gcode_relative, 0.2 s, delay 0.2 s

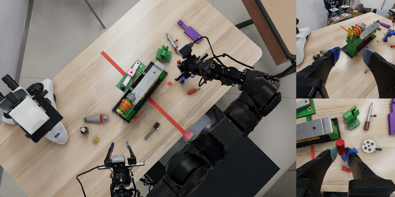R 290 -159 158, 56 4 -83, -5 -100 -8, 14. L 219 238 220, 76 -61 -24, -63 -78 0, 44. Camera 67 239 1402, 17 -16 -97, -69 -72 0

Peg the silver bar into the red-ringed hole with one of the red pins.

T1 G91 G1 X21.5 Y17.6 Z3.6 A-0.3 B-5.7 C1.4 S0.0
T2 G91 G1 X0.0 Y0.0 Z0.0 A0.0 B0.0 C0.0 S44.4
